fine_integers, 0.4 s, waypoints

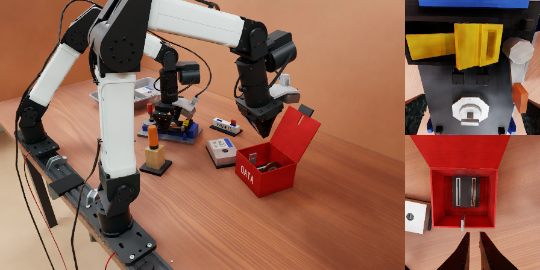R 361 -346 173, 29 -10 -95, -32 -95 0, 11. L 377 42 40, -1 1 -100, -88 -48 0, 90. Camera -183 -695 521, 60 62 -50, 72 -70 0
36092,-34640,17296,30118,-4976,4660,1115,37672,4202,4021,-26977,16047,141,9021

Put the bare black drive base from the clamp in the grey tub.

36085,-34638,17286,30119,-4975,4657,1007,37886,4011,4018,-27041,16074,-21,8693
